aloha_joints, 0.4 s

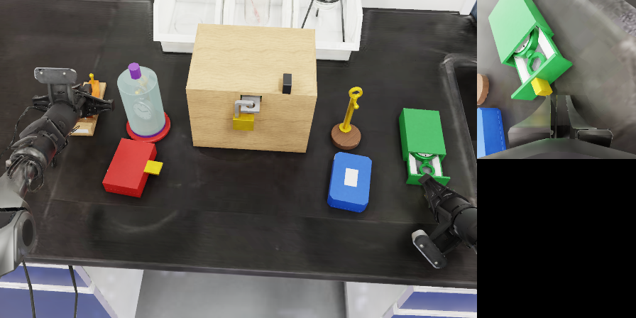R joints -14 123 -61 -57 -21 -87, 498 -363 21, 73 13 -67, -43 -68 -60, 0. L joints 7 154 -122 63 -7 -61, 705 373 49, 92 0 -40, 0 100 0, 0. Camera 17 -17 816, 56 4 -82, 7 -100 0
[0.127, 2.692, -2.134, 1.098, -0.127, -1.056, 0.00, -0.253, 2.142, -1.066, -0.997, -0.374, -1.524, 0.00]

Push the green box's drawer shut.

[0.127, 2.692, -2.134, 1.098, -0.127, -1.056, 0.00, -0.223, 2.210, -1.252, -1.232, -0.295, -1.272, 0.00]
